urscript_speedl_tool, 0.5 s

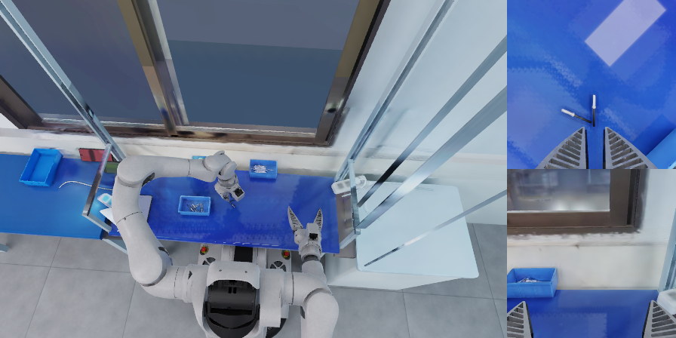R 234 1219 438, 3 39 92, 100 2 -4, 119. L -94 1336 543, 0 100 1, -75 1 -66, 16. Camera 1415, 1 89 46, 100 -1 0

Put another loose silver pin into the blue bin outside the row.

speedl(in_tool([0.000, 0.000, 0.000, 0.00, 0.00, 0.00]), a=5) # right
rq_move(2) # right
speedl(in_tool([0.021, 0.000, 0.044, 0.00, 0.00, 0.01]), a=5) # left
rq_move(218) # left
